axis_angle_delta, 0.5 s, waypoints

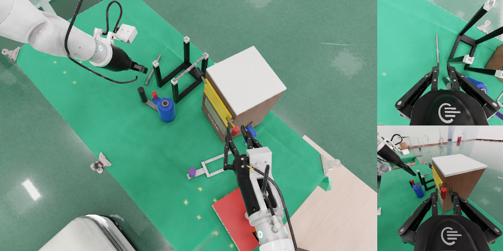R 552 -35 249, 54 77 -34, 82 -57 0, 35. L 532 374 113, 46 5 -89, 37 -92 14, 23. Camera 307 -105 895, 24 25 -94, 72 -69 0

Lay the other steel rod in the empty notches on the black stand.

right position: 0.0 0.0 0.0; rotation: 0.42 0.85 -0.31 0.1; gripper: 3.6
left position: 0.2 1.1 -3.2; rotation: 0.32 -0.47 0.82 4.2; gripper: 2.4
